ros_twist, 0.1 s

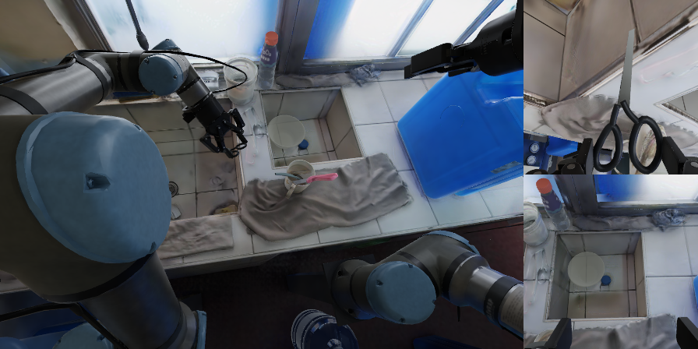R 371 -375 428, 51 -1 -86, -4 -100 -1, 87. L 441 -24 100, -53 -49 -69, 68 -73 0, 62. Camera 84 15 740, 38 -14 -92, -18 -98 8

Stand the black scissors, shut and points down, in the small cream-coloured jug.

right_twist: {linear: {x: 0.000, y: 0.000, z: 0.000}, angular: {x: 0.00, y: 0.00, z: 0.00}}
right_gripper: {position: 0.087}
left_twist: {linear: {x: -0.018, y: -0.214, z: 0.199}, angular: {x: -0.42, y: 0.63, z: -0.75}}
left_gripper: {position: 0.052}
